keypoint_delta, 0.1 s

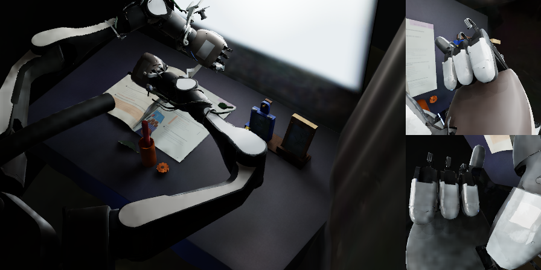R -125 938 913, -9 98 20, 70 21 -68, 42, tips 21 102 75, 23 35 83, 9 71 10, 26 66 -2, 39 65 -17. L 16 897 1010, -9 96 28, 87 21 -45, 42, tips 37 -99 78, 35 -27 82, 25 -66 19, 40 -65 2, 52 -63 -12. Camera 1119, 0 79 62, 100 0 0

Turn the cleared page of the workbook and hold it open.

R500500500503501497497499503t500500500i500499500l500500500 L498502511505500500492497505t500500500i500500500
